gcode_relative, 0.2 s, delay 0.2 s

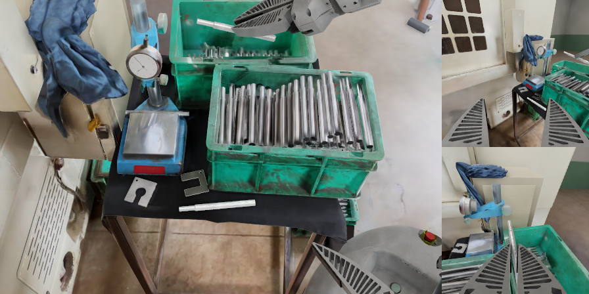R 655 -18 235, 75 32 -58, 43 -90 6, 11. L 324 306 228, 93 1 -37, 1 -100 0, 119. Camera 298 469 765, 35 -42 -84, -77 -64 0

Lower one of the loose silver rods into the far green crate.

T1 G91 G1 X17.1 Y-19.9 Z-13.2 A-0.2 B1.7 C-0.3 S0.0
